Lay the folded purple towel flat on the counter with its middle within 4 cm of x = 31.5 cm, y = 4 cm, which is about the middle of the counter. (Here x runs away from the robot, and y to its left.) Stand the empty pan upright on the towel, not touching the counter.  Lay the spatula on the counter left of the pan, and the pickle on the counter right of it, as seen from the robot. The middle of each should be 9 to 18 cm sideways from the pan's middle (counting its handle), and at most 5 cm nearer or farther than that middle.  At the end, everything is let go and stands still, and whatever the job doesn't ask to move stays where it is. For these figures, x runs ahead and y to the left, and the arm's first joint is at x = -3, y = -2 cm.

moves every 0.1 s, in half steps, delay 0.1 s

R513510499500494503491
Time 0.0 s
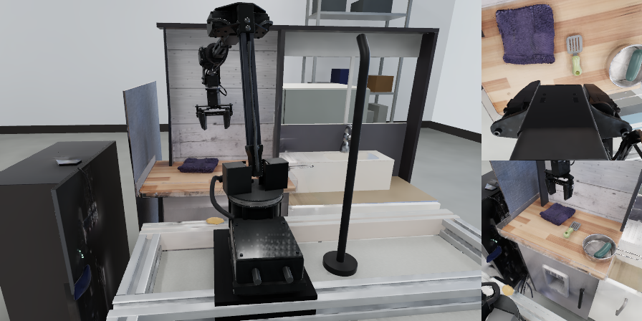C517 R483542459506600496401506509051

R530516502505492503491
R546536498504488508494
R563550498505486511500
R554556499505492506500
R540558502503500502500
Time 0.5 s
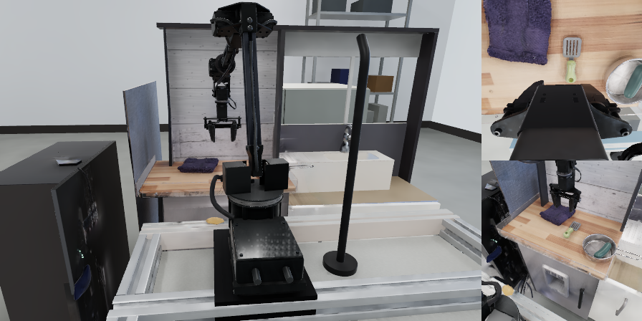C517 R489551458501600497400501495043

R522558501
R512554501
R512544501
R509530504
R509514504
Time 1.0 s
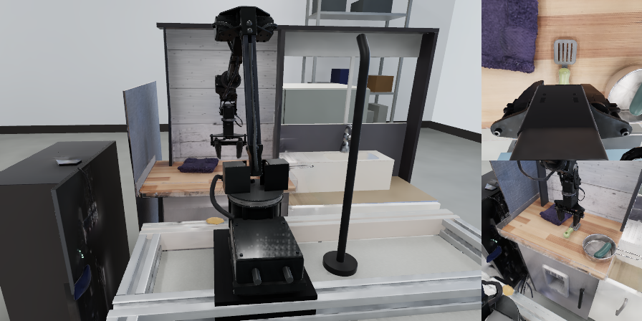C517 R492562457500600500400500493043

R509506504
R508500506
R508500506
R509498504
R508498506
R507498505
R505498503
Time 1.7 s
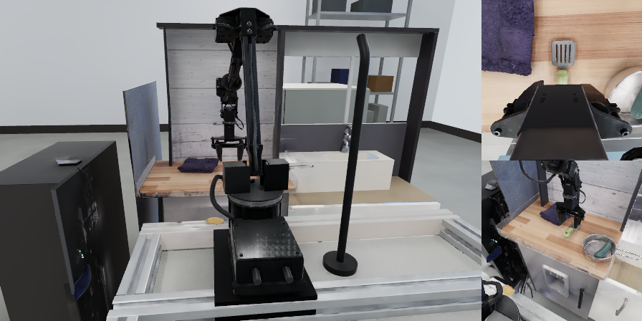C517 R493564458500600499400500494043

hold
hold
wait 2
R498510499
R498520499
R497536498
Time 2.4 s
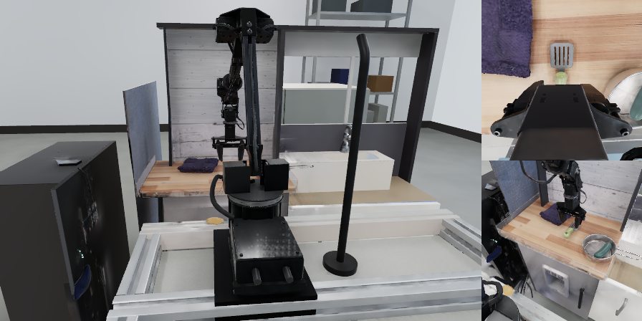C517 R493564458500600501400500495043

R498548496
R497544493
R497534493
R496518495
R496508495
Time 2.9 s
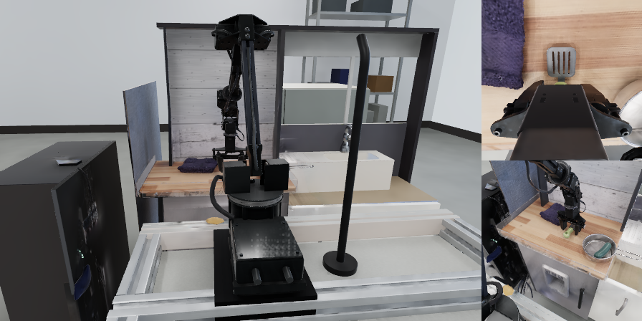C517 R493572459500600501400500495043

R498504496
R497502498
R498502496
R498504496
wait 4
R500500500500500500460
R500500500500500500460
R498500499500500500471
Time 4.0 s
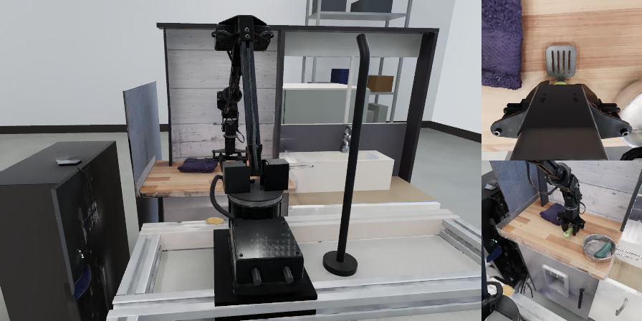C517 R493573458500600500400500495023

R500500500500500500484
R500500500500500500484
R500500500500500500484
R492484497
R486466495
R454440485
R422420475502496501490
R391430467504490501490
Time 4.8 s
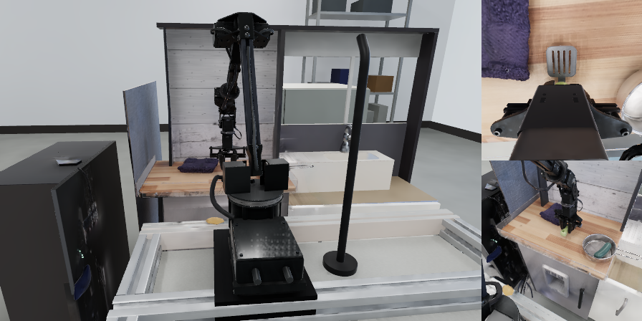C517 R489569455500600497400500497017

R374452460504490501490
R375498456503490500490
R377530455501490498490
R402548463501490498490
R423558470501490498490
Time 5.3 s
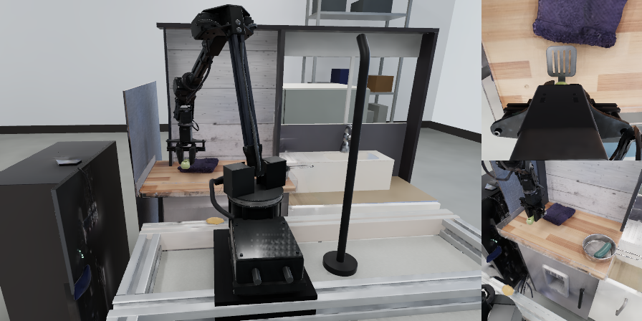C517 R462565445499600499400499495017

R457548484501494498490
R482534495
R496516502
R499502504
hold
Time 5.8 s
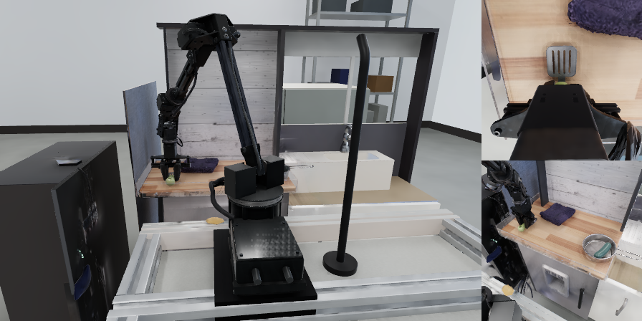C517 R455573442499600499400499492017

hold
R499500502500500500526
R499498502500498500526
R502482504501500498521
R502462504
R515444528500502500500
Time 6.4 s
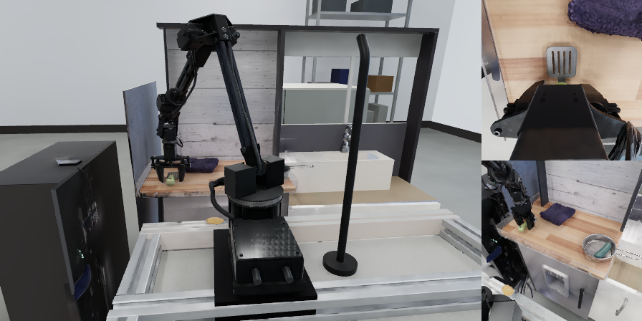C517 R455573442500600498400500492041

R526432553502504501500
R542446586503510502500
R560468606503516502500
R565498609502516501500
R563524601498516499500
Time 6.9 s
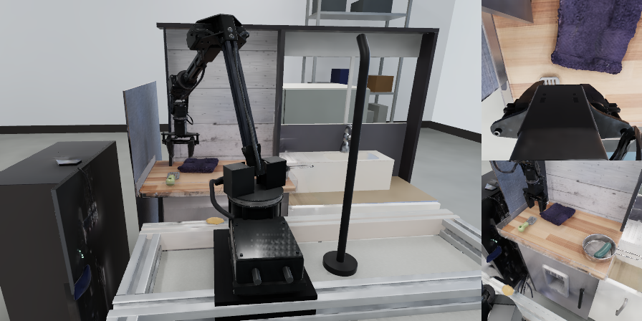C517 R460561459497600501400497496041

R549534576497514498500
R537530555497510498500
R522518525
R511506508
R506498502
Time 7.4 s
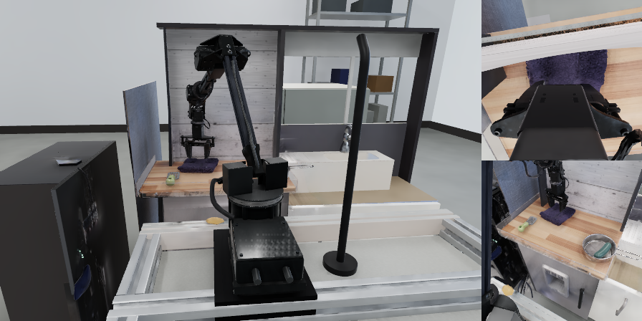C517 R468567473498600500400498505041

R504494501
R506496502
R504496501
R504496501
R503498502
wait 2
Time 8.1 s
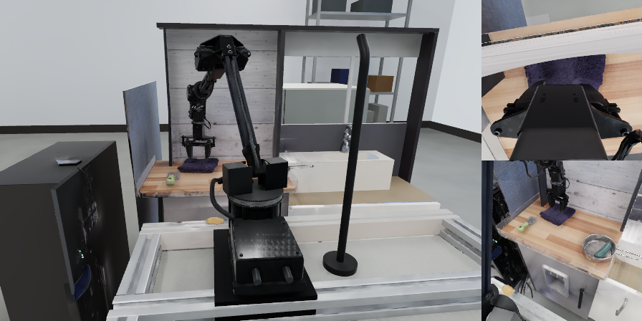C517 R469567473498600499400498505041

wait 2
R496506499
R493514500
R494526498
R493536495
R495536497
R495530497
R502520487
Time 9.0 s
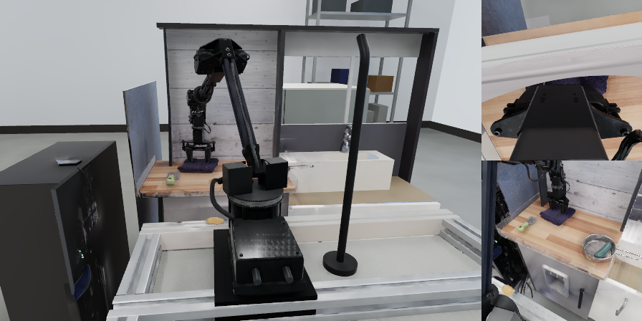C517 R468571474498600500400498505041

R511512478
R527510458
R536510445
R546510442
R551510445
